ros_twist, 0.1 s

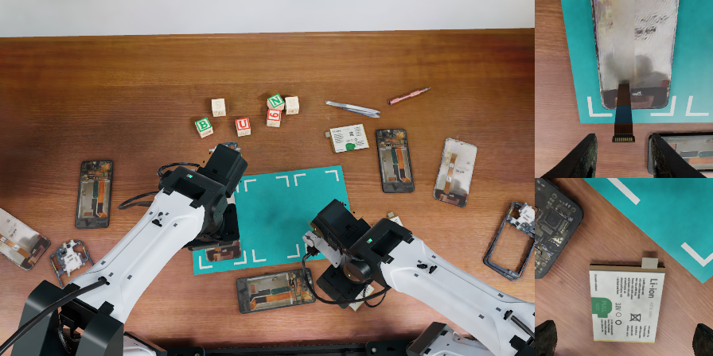R 154 -122 60, 0 0 -100, 70 -72 0, 82. L 225 130 96, -1 0 -100, 11 -99 0, 32. Camera 37 46 907, 35 -3 -94, -3 -100 1

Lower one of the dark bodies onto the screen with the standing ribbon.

right_twist: {linear: {x: 0.000, y: 0.000, z: 0.000}, angular: {x: 0.00, y: 0.00, z: 0.00}}
right_gripper: {position: 0.081}
left_twist: {linear: {x: 0.022, y: -0.029, z: 0.064}, angular: {x: -0.08, y: -0.16, z: 0.01}}
left_gripper: {position: 0.032}
